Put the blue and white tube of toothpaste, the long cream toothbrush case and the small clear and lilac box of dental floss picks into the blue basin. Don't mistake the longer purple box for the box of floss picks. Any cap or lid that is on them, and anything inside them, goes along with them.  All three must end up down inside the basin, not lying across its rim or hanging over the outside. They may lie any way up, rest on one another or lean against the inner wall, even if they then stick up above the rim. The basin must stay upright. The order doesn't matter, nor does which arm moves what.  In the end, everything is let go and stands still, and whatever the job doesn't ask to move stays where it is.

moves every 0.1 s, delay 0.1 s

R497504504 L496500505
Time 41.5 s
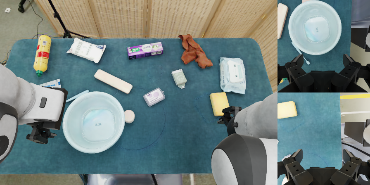C568 R564637269501600499492499400085e554550154 L439632282500600502492502400085e430550163

R493509509500499500500 L493501511
R484521521500496500500 L483502526500503500500
R477529530500495500500 L476504537499506500500
R472536539500492500500 L468504547498510500500
R470536542500489500500 L466505551498513500500
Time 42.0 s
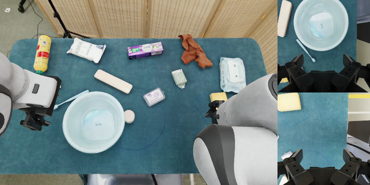C568 R557646278501600499498499400085e555546165 L432633293500600502486502401085e430546174

R469536543500487501500 L467503551499513500500
R469536543500486501500 L469504548499512500500
R469536543501485501500 L475502539499509500500
R469536543501485501500 L479502533499506500500
R469536542500486500500 L487501521499503500500
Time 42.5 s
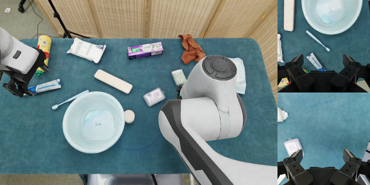C568 R540666299500600500524500403085e554543198 L416635316500600500466500406085e429542200

R470535543500486500500 L492500513
R470535543500487500500 L497500504
R472535541500489500500
R477530534500493500500
R480525528501496500500
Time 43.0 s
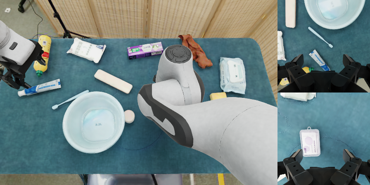C568 R527682318500600500544500410085e550551225 L413635321500600500464500407085e428542206

R488516517
R493510511500498499500
R498504505
R500501502
hold
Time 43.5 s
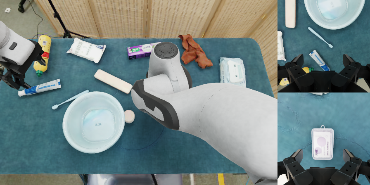C568 R520690327500600500549500413085e548558236 L413635321500600500464500407085e428542206

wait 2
R500507500
R500514500
R499526501
R499533502
R499531503
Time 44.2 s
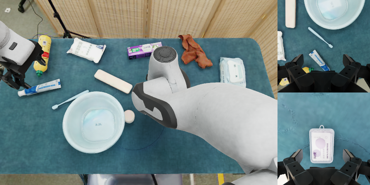C568 R520697326500600500549500413085e547561239 L413635321500600500464500407085e428542206

R499524503
R500513503
R500508501
R500504501500501500460
R499502501500501500460
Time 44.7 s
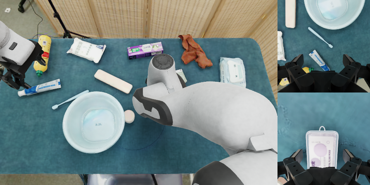C568 R520706326500600500548500413083e546565244 L413635321500600500464500407085e428542206

R499501502501500500460
R500501501501500500460
R500501501500500500460
R500502500500500500460
R500502500500500500460
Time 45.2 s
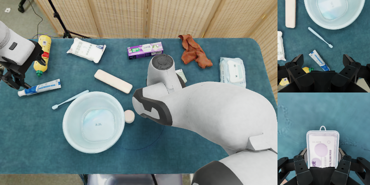C568 R520706327500600500548500412059e546565244 L413635321500600500464500407085e428542206

R500502500500500500460
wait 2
R498495499
R496488498
R487470494
R480455489
R469448483
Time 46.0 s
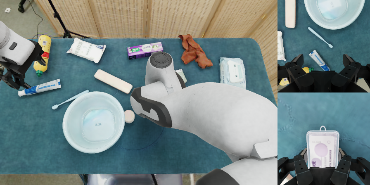C568 R517700326500600501548500412059e546562241 L413635321500600500464500407085e428542206

R463451479
R456459477
R454463475
R451472473
R449478472
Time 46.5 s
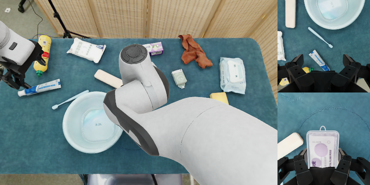C568 R496678315500600501548500412059e542553226 L413635321500600500464500407085e428542206

R445488471
R445493472
R447500473
R448504474
R456505479
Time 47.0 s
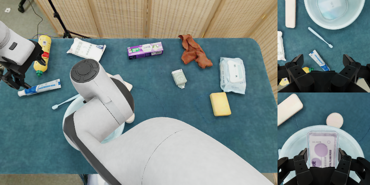C568 R467674300500600500548500412059e536552222 L413635321500600500464500407085e428542206

R463502483
R478499490
R486499493
R495499498
R499498500
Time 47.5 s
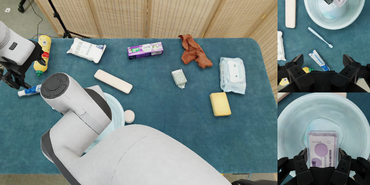C568 R453676293500600500548500412059e531555224 L413635321500600500464500407085e428542206

R500498501
R500497500
R500498500
R500498500
R500498500
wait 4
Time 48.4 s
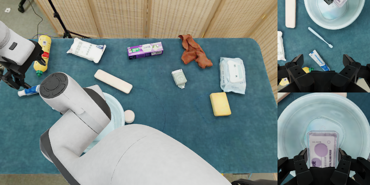C568 R453675293500600500548500412059e531555224 L413635321500600500464500407085e428542206

hold
R500508500
R499517500
R498535500
R498547501
R499547501
R498540502
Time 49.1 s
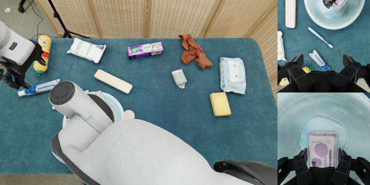C568 R453690292500600500548499412059e527560229 L413635321500600500464500407085e428542206

R498528502
R498524502
R499516501
R499510502
R499503501501500500526
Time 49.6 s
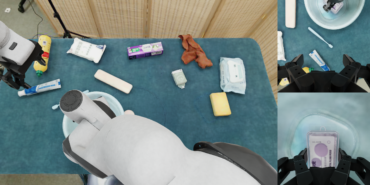C568 R453703292500600500548500412059e523566235 L413635321500600500464500407085e428542206

R499501501500501500526
R499502501500501500526
R499502501500500500520
R500501501500500500512
R500501500
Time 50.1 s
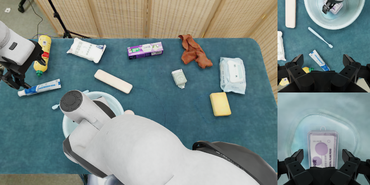C568 R453703293500600500548500412082e523567235 L413635321500600500464500407085e428542206

hold
hold
hold
hold
hold
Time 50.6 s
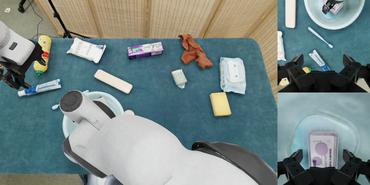C568 R453704293500600500548500412085e523566235 L413635321500600500464500407085e428542206

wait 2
R502493501
R504487502
R514470503 L506505503
R521459503 L511510506
R534452505 L525524513500501500500
R541454506 L534533517
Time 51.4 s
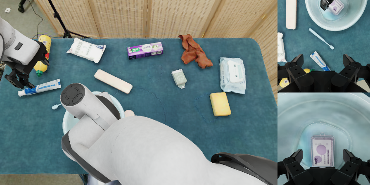C568 R459691295500600501548501412085e528560230 L417638323500600499464500407085e429543209

R550465506 L542542520501502500500
R554471505 L543543522
R558480502 L543544522501503500500
R560484502 L544543523500504500500
R561488502 L544543523500504500500
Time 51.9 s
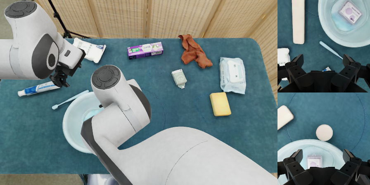C568 R485675298500600500548500412085e542549216 L438660333500600500459500409085e434547225

R561490502 L543542523500503500500
R560491501 L543542523500503500500
R558491500 L543541523500503500500
R548492500 L536535520
R539492500 L529529516500501500500
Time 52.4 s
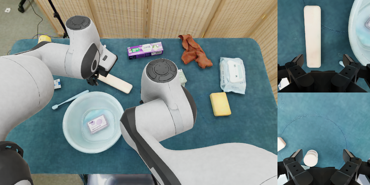C568 R513671300500600500548500412085e549544206 L459681343500600499453500411085e441556244

R524495500 L517517510
R515496499 L511511507
R506498499 L504504503
R502499498
hold
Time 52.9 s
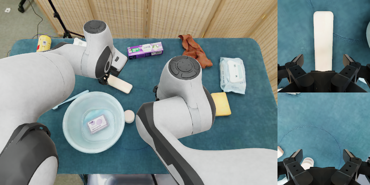C568 R526668300500600500548500412085e552543203 L468690348500600499453499412085e445563252

hold
hold
hold
hold
hold
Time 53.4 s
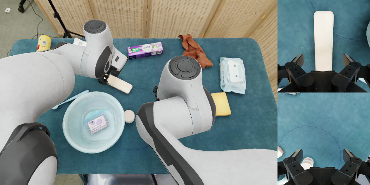C568 R526668300500600500548500412085e552543203 L468690348500600499453500412085e445563252

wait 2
L500506500501500500494
L500512500501500500494
L501524499
L501530500
L501528501
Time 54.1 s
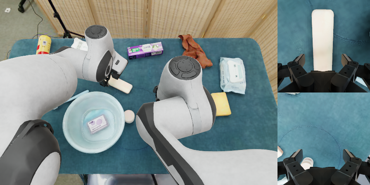C568 R526668300500600500548500412085e552543202 L468696347500600500453500412079e446565254

L501521502
L501511502
L500507502
L500504502500500500460
L500502502500500500460
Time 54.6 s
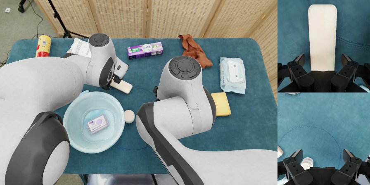C568 R526668300500600500548500412085e552543202 L469704347500600500453500412079e447569258

L500501501500500500460
L500501501499500500460
L500501501499500500460
L500501501500500500460
L500501500500500500460
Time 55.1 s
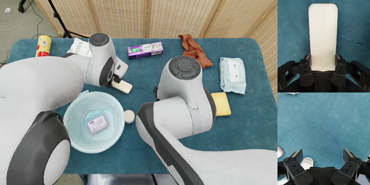C568 R526668300500600500548500412085e552543202 L469705348500600500453500412045e447570258

L500501500500500500460
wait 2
L499493497
L499486495
L497465488
L495449484
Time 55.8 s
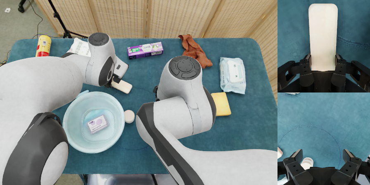C568 R526668300500600500548500412085e552543202 L468702347500600500453500412045e446567255

L493440477
L492442474
L490459467
L489473462
L485490449
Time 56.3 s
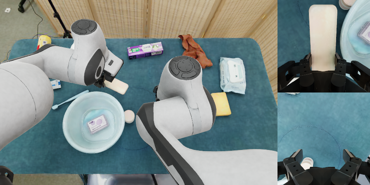C568 R526668300500600500548500412085e552543202 L465676334500600499453500412045e441552235

L482496440
L480499435
L480500437
L484500448
L487499456
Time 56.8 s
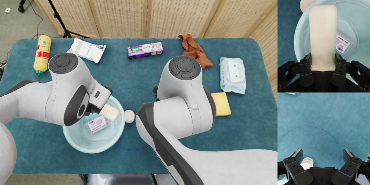C568 R526668300500600500548500412085e552543202 L456675304500600499453499412045e435543213

L492497473
L494497483
L497499495
L498500499
hold
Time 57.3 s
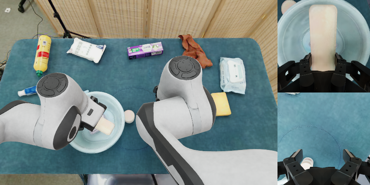C568 R526668300500600500548500412085e552543202 L453675292500600499453500412045e432542201

hold
L500505501
L501511500
L502526500
L503535500
L502536501
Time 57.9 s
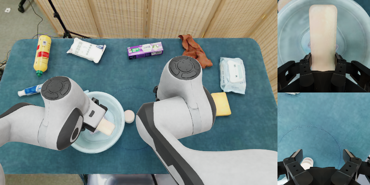C568 R526668300500600500548500412085e552543202 L453679293500600500453500412045e433542205

L502531501
L502521501
L502518500
L502511500
L501507501
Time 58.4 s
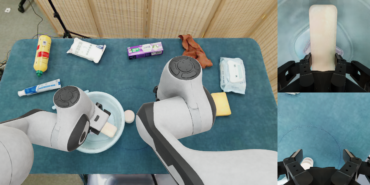C568 R526668300500600500548500412085e552543202 L453695293500600500453500412045e437545220

L501502501500500500528
L501500500500500500528
L501500500500500500528
L501500500500500500520
L501500500500500500511
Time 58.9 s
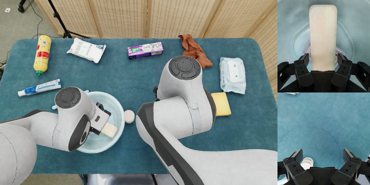C568 R526668300500600500548500412085e552543202 L453696293500600500453500412067e437546222

hold
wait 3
L499495500
L498491501
L492480503500497500500
L486472505500496500500
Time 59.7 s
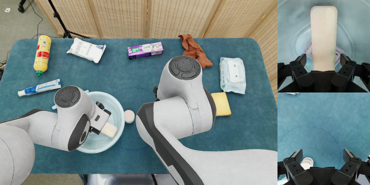C568 R526668300500600500548500412085e552543202 L453694293500600500453500412073e437545220

L473466511500494500512
L465465515500492500512
L452472523499488500509
L446479527499485500500
L441490532499483500500
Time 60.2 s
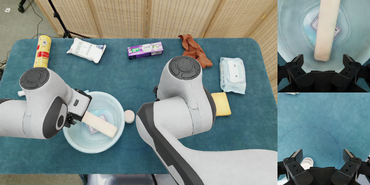C568 R526668300500600500548500412085e552543202 L436678302500600500469501405085e431543211

L442498533500482500500
L443506533499481500500
L444509533499481500500
L444513533499482500500
L445515534500483500500
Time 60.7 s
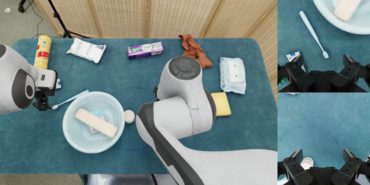C568 R526668300500600500548500412085e552543202 L405679318500600500504500400085e427547226

L446517533500485499500
L447518533500486499500
L454515528500491499500
L462513524500494500500
L477507515500497500500
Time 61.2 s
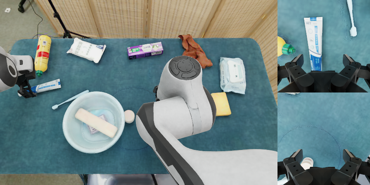C568 R526668300500600500548500412085e552543202 L380687333500600500527500404085e421558245

L485504510
L495501503
L498499501
hold
hold
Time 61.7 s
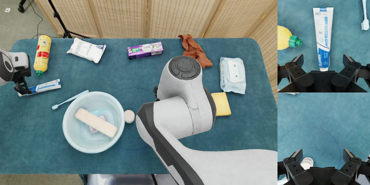C568 R526668300500600500548500412085e552543202 L373690337499600500530500405085e419562250

hold
L501503500500500499483
L501506500500499499483
L500516500500499500487
L500523501
L501526501
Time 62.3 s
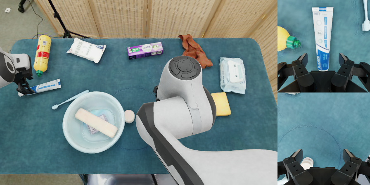C568 R526668300500600500548500412085e552543202 L373693337500600500530500405068e419563252

L501524502
L499517502
L499515502
L499510501
L500506501
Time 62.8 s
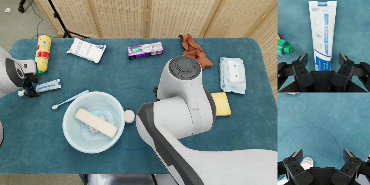C568 R526668300500600500548500412085e552543202 L374704337500600500531500405068e417568257

L499502501500500500460
L499501501500500499460
L499501501500500499460
L499501500500500500460
L500500500500500500460
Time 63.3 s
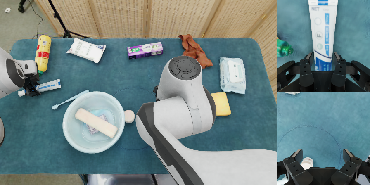C568 R526668300500600500548500412085e552543202 L373705337500600500531500405041e417569257

L501501500500500500463
L500501500500500500463
L500501500500500500463
L502494499
L504487497
L512469492
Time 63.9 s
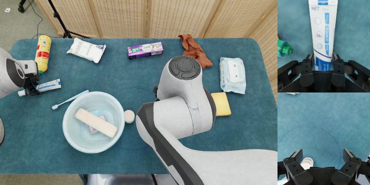C568 R526668300500600500548500412085e552543202 L374704337500600500531500405037e418568256

L517455487500499500490
L529450480500497501490
L537455475500496501490
L545467470500495501490
L548473468500494500490
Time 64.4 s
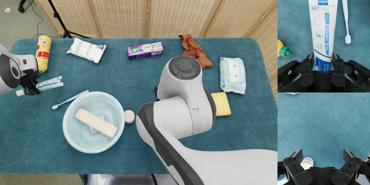C568 R526668300500600500548500412085e552543202 L388683329500600500535500406037e424554240

L549480466500494500490
L550484466500494500490
L552489466500494501490
L552492467500494501490
L553495467500494501490
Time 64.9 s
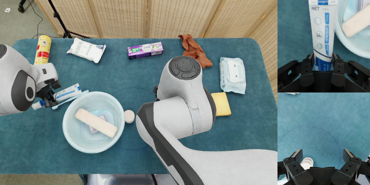C568 R526668300500600500548500412085e552543202 L412675314501600500544499410037e428545220

L552496468501494500490
L551497469501495500490
L551497469501495500490
L543498475500496500490
L537498480
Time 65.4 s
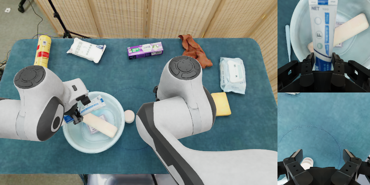C568 R526668300500600500548500412085e552543202 L442674296500600500553500415037e431542203

L522499488
L514499492
L505498497
L502499499
L500499500
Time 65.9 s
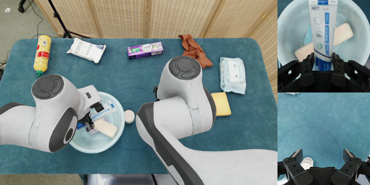C568 R526668300500600500548500412085e552543202 L451674291500600500554499416037e431542199

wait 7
L499507500
L499514500
L499527500
L500533501
L500530501
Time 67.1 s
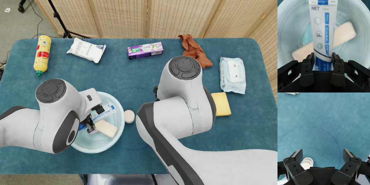C568 R526668300500600500548500412085e552543202 L451681291500600500554499416037e432542203

L500523502
L500512502
L500508501
L500504501500500500523
L500502501500500500523
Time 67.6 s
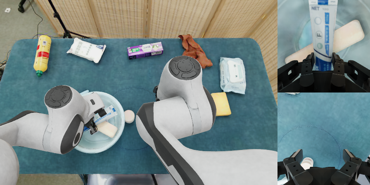C568 R526668300500600500548500412085e552543202 L451689291500600500554500416037e435543213

L501501501500500500523
L500501500500500500516
L500501500500500500507
hold
hold
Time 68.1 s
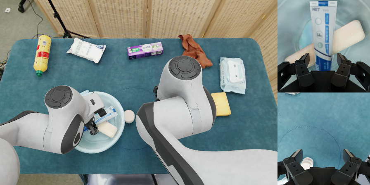C568 R526668300500600500548500412085e552543202 L451690291501600500554500416060e434543212

L500493500
L500484500
L500462499
L500447499
L499445499
L499453498
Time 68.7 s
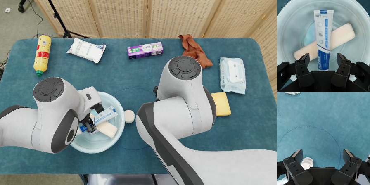C568 R526668300500600500548500412085e552543202 L451674291501600501554500416060e432542200

L499473499
L499482499
L498493499
L498497499
hold
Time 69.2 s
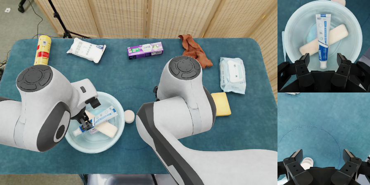C568 R526668300500600500548500412085e552543202 L451662291501600500554499416060e429543189

hold
hold
hold
hold
hold
hold
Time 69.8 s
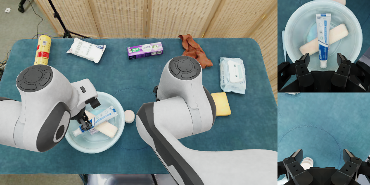C568 R526668300500600500548500412085e552543202 L451662291501600500554500416060e429543189

hold
hold
hold
hold
hold
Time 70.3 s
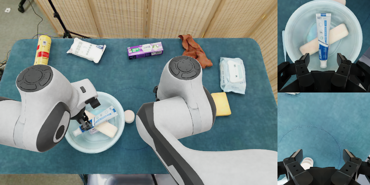C568 R526668300500600500548500412085e552543202 L451662291501600500554500416060e429543189

hold
hold
hold
hold
hold
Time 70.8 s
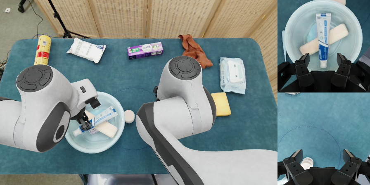C568 R526668300500600500548500412085e552543202 L451662291501600500554500416060e429543189

done
